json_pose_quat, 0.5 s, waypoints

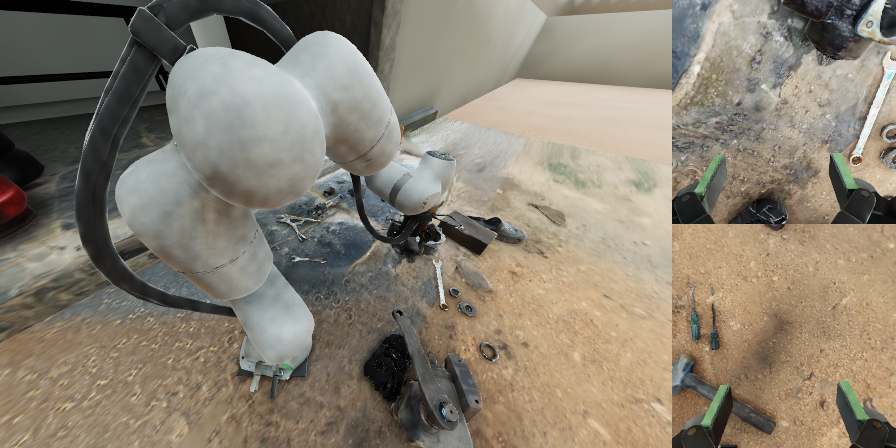R 302 -493 403, 46 0 -89, 1 -100 0, 90. L 406 525 183, 1 1 -100, 100 -7 1, 91. Camera 151 81 714, 0 73 -69, 100 0 0
{"right": {"position": [0.302, -0.493, 0.403], "rotation": [0.000, -0.971, -0.008, -0.238], "gripper": 0.090}, "left": {"position": [0.406, 0.525, 0.183], "rotation": [0.001, 0.730, 0.683, 0.006], "gripper": 0.091}}

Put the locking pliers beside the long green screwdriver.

{"right": {"rotation": [0.000, -0.971, -0.008, -0.237], "gripper": 0.091}, "left": {"position": [0.247, 0.663, 0.182], "rotation": [-0.001, 0.520, 0.854, 0.001], "gripper": 0.090}}
